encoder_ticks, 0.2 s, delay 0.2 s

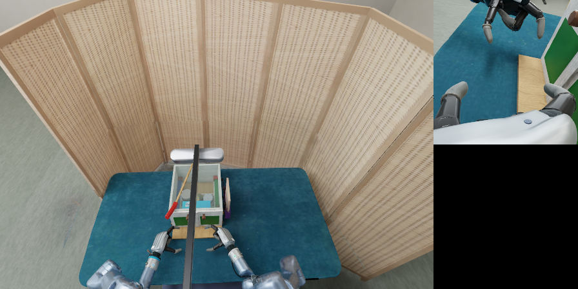R joints 29 -114 8 -76 -81 66 11, 324 0 97, -2 90 -43, 97 12 19, 96, tips 8 75 138, 1 158 143, -13 85 74, -31 81 76, -47 82 64. L joints -29 -107 14 -75 67 94 -14, 325 156 90, 28 -82 -49, 95 17 26, 95, tips -13 67 136, -3 152 148, 13 71 73, 29 75 69, 47 77 66. Camera -111 -37 1283, 69 -1 -73, 0 -100 1
2373,747,2135,1183,1128,2797,2168,96,8,75,138,1,158,143,-13,85,74,-31,81,76,-47,82,64,1716,830,2210,1193,2807,3113,1888,95,-13,67,136,-3,152,148,13,71,73,29,75,69,47,77,66

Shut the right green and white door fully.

done
